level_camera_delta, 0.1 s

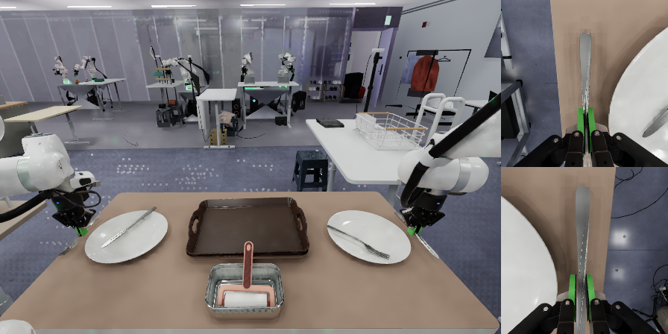R 549 539 612, 0 100 6, 100 0 -1, 14. L -582 540 619, 0 100 2, 100 0 0, 6. Camera 573, 0 44 90, 100 1 0

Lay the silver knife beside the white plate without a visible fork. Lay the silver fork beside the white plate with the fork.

R501507501500500500486 L498506502500500500494
